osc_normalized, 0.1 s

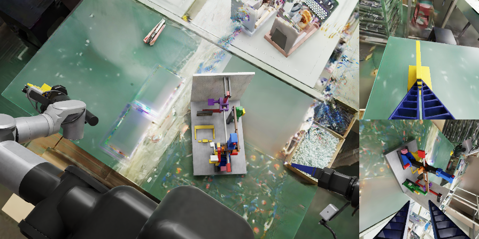R 385 -211 288, -5 77 -64, -28 60 75, 36. L 190 687 78, 11 85 -51, 98 1 22, 6. Camera 118 25 1130, 24 15 -96, 53 -85 0

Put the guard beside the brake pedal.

[0.000, 0.000, 0.000, 0.000, 0.000, 0.000, 0.28, 0.088, -0.117, 0.037, -0.059, -0.015, -0.114, 1.00]
